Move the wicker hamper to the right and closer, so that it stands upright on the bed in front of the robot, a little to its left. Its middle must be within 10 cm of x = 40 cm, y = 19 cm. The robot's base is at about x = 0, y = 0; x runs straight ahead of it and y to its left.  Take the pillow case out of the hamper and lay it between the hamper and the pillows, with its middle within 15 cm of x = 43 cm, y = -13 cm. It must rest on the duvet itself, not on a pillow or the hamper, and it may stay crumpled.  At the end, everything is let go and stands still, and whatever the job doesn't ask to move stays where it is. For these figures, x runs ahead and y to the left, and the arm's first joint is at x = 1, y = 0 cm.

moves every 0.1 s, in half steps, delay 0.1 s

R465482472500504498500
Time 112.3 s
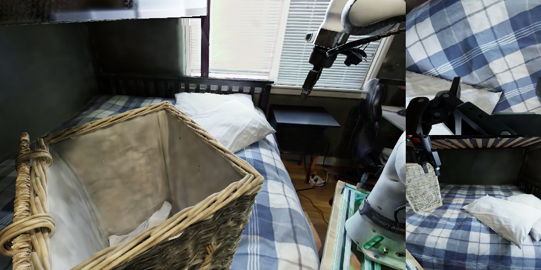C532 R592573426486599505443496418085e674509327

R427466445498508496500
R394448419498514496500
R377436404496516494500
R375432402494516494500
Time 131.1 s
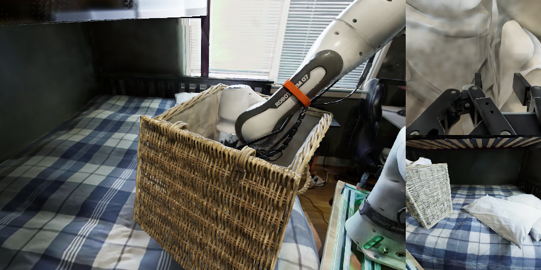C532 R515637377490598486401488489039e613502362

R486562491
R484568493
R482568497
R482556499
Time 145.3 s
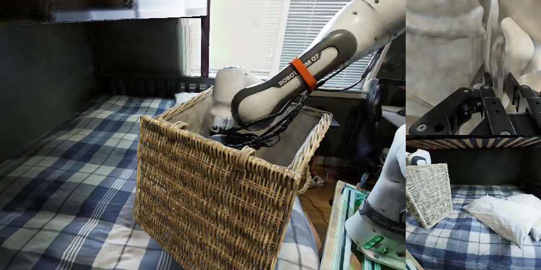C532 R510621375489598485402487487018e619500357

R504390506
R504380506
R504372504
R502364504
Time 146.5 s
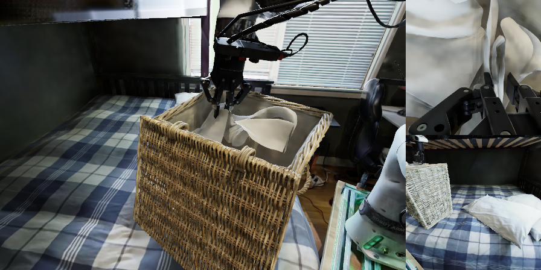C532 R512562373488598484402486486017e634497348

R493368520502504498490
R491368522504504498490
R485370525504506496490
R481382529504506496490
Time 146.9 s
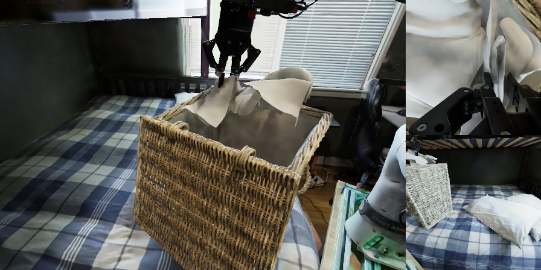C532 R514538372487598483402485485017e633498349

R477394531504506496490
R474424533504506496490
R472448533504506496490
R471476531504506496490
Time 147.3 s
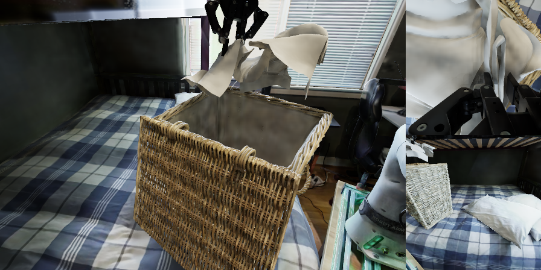C532 R514525372487598483402485485017e630498352

R473494529504506496490
R477504527504506496490
R479506525506506496490
R483506519504504498490
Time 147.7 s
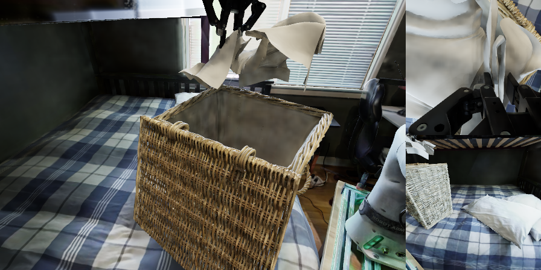C532 R513522374488598484402486486017e626498354

R489502513
R496500508
R502498504
R506496502
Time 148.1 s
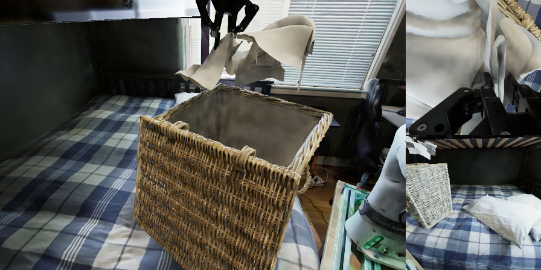C532 R510523376489598485402487488017e623499355

R506498500
R506500498
R506502498
R506502498
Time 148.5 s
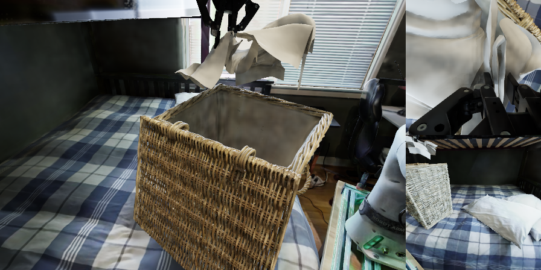C532 R511522376489598485402487488017e623499355

R506502500
R506502500
R504502500
R504504498
R504504498
R502504498
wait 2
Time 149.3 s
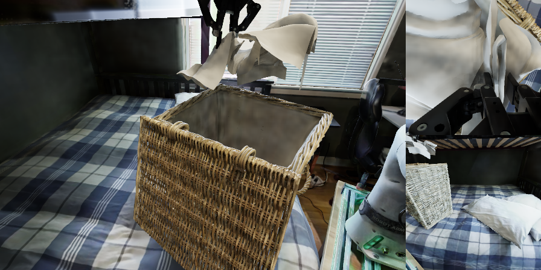C532 R511523376489598485402487488017e624499355

hold
R496500502
R496500502
R496498502
R496498500
R496498500
R498496504
R500496508
R509490518
R517484527
R530476541
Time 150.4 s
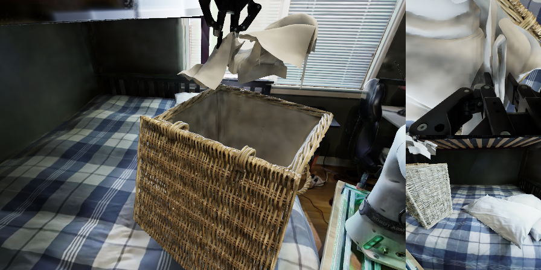C532 R512522378489598486402487488017e625499355

R540470550
R555464563
R563460571
R576464587
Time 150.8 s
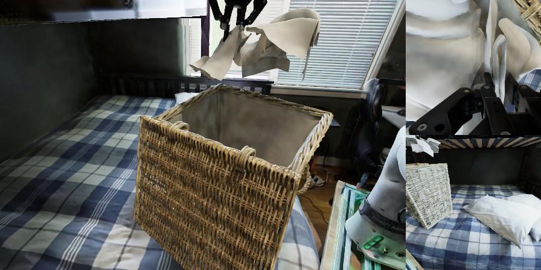C532 R518518387488598487402486489016e627498355

R585468598
R589480608496496498490
R591488610496496498490
R591492610496496498490
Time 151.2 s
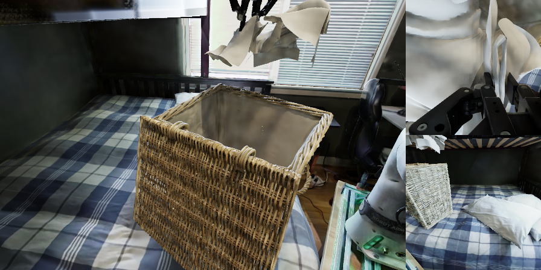C532 R530515402487598488402486489016e629498357

R591496608496496496490
R591496608496496496490
R589496610496496496490
R587502612
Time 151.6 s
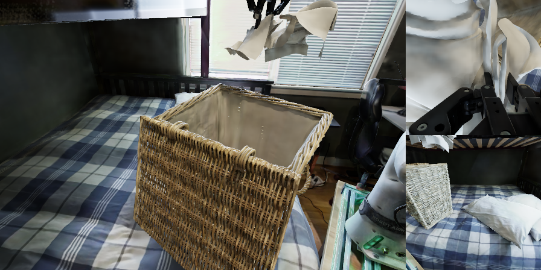C532 R544515420487598487402486489016e631498359

R584510616
R575544611498496496490
R567572603496496496490
R546616576
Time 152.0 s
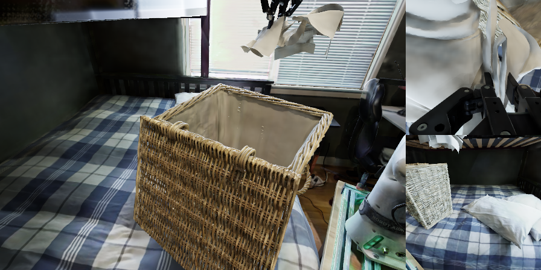C532 R560519439486598485402484489016e632498362

R527648555498498498490
R509672526
R506680502500496500490
R507680488
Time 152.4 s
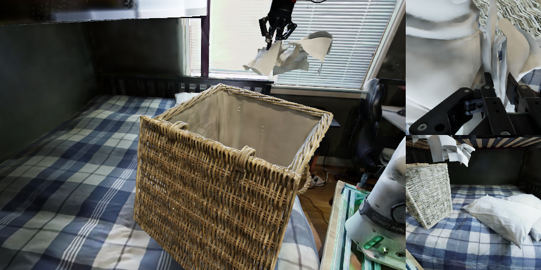C532 R562538447486598483402484490016e634498362

R509678482502496502490
R509674480
R507674480502498502490
R505672482500498504490
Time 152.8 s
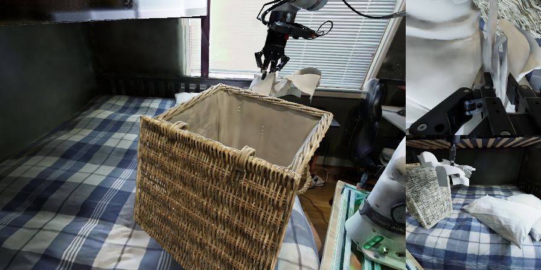C532 R562565447485597483402483489017e637498358

R501670484
R497668484498498506490
R493668488498498506490
R490670492498496506490
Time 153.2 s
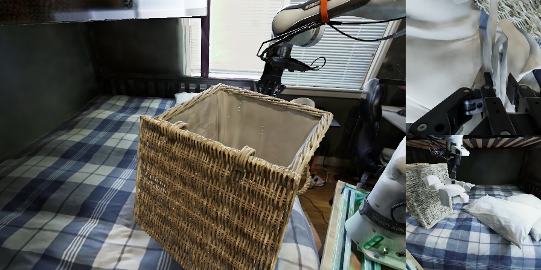C532 R564591446484597482402482490017e636498359

R488672497498496506490
R486674499498496504490
R486674501496498504490
R484674503
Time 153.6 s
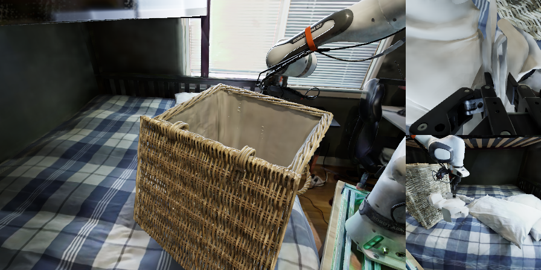C532 R564620445481596482403478490016e630499366

R482674503498496504490
R480652505
R480630505
R478598505
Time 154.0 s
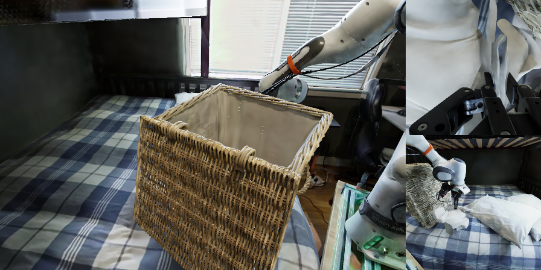C532 R565643445479596481403477491016e622503376

R476572503
R474552503
R472540505
R472528505
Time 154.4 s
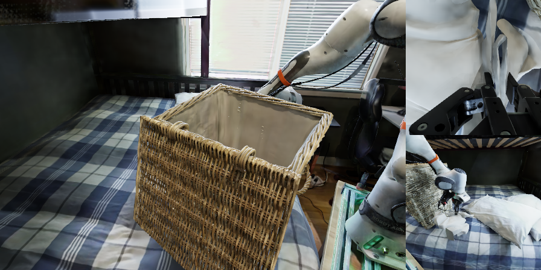C532 R565652444479596481403477490016e617506382

R472524507
R474522505
R474522505
R474522505
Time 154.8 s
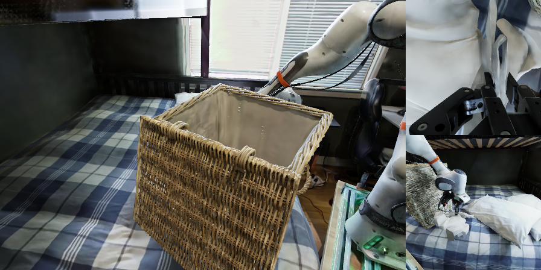C532 R565653444479596481403477490016e617507382

R474522505
R474522505
R474522503
R474522503
R474522503
R474520503498496500531
R476518503498496500531
R476516505498496500531
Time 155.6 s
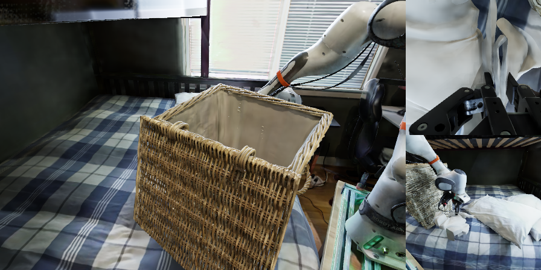C532 R565653445479596481403477490026e616507383

R480510505498496500521
R484492507500498500517
R488478509500498500508
R497450512500498500521
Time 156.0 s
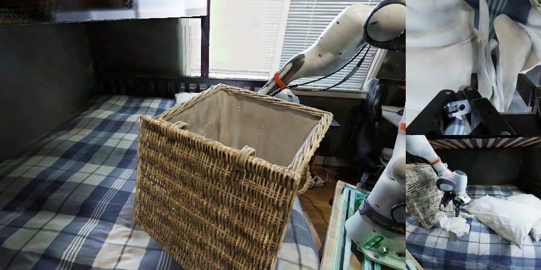C532 R564654445479596481403477490052e616507383

R505426514498498500517
R515392515498498500533
R523368517496498498523
R527358515496500498514
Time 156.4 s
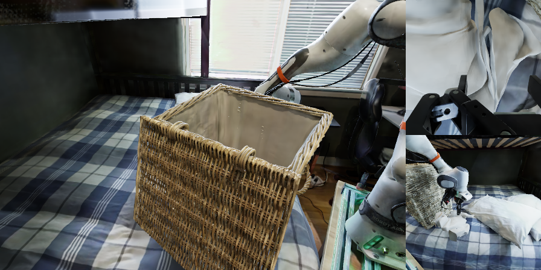C532 R564645449478596482404475488080e619505380

R529358511496500496505
R526386505
R524414501496502494500
R520450495496502494500
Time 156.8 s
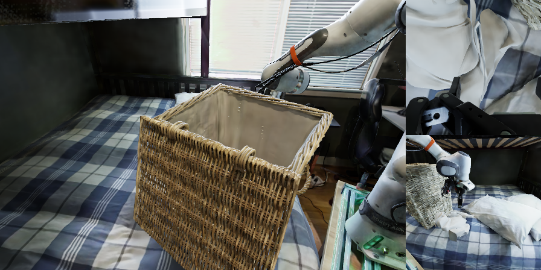C532 R567629452476595482404474488085e625502374

R516474493496502492500
R514488491496500492500
R512490491496500492500
R510490492496500492500
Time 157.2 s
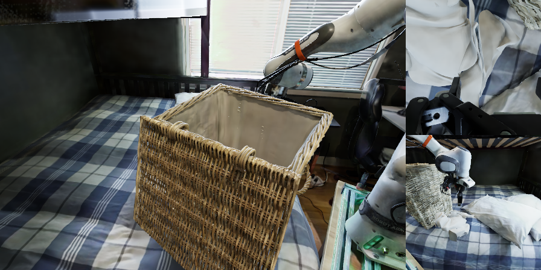C532 R568626453476595482404474488085e627501372

R510490492496500492500
R508490494498502494500
R504490498
R502492498
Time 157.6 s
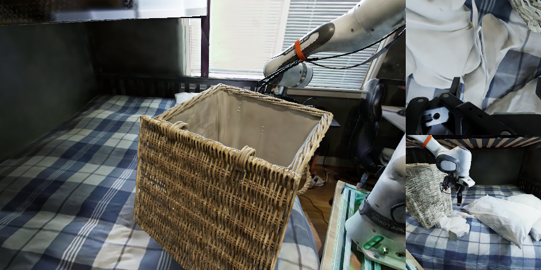C532 R569625452479596480403476489085e628501372

R500494498
hold
hold
hold
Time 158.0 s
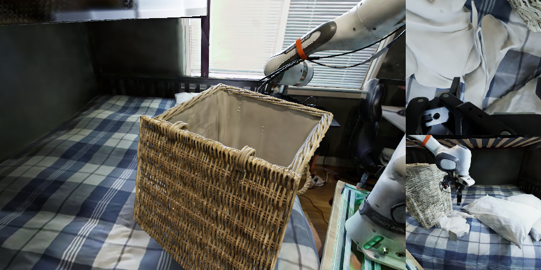C532 R569624452479596480403477489085e628500371

hold
hold
hold
hold
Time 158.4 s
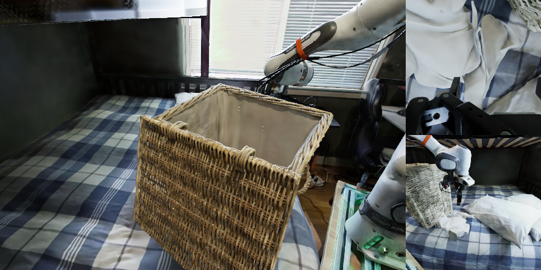C532 R569624452479596480403477489085e628500371

hold
hold
hold
hold
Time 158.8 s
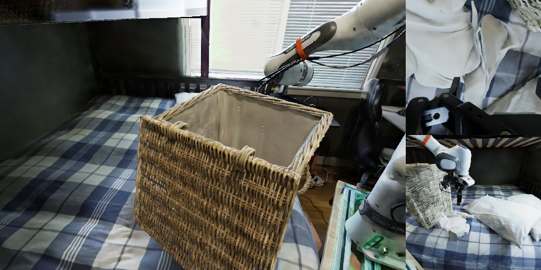C532 R569624452479596480403477489085e628500371

hold
hold
hold
hold
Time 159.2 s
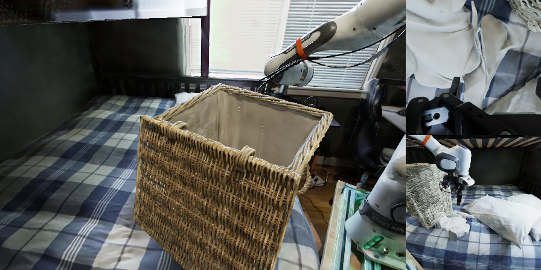C532 R569624451479596480403477489085e628500371

done
